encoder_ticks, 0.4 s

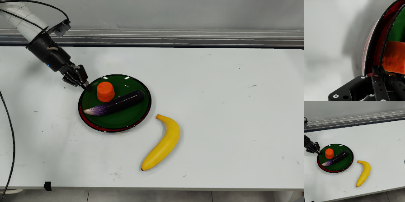R joints 20 17 174 -73 -44 -88 8, 458 265 47, 8 -69 -72, 6 -72 69, 6. Camera 102 -203 657, 54 31 -78, 50 -86 0
2275,2246,4030,1214,1547,1047,2137,6

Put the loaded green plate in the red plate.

2271,2243,4029,1217,1554,1049,2134,21
